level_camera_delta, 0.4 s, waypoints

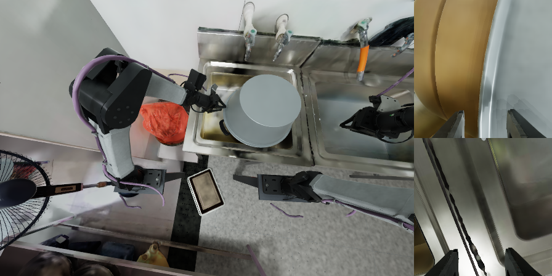R 522 403 157, 10 97 22, 91 0 -42, 31. L 72 523 309, 84 54 -1, 54 -84 -3, 26. Camera 542, -1 96 27, 100 1 0

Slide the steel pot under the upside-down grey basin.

R500500500500500500501 L450434490493502504529
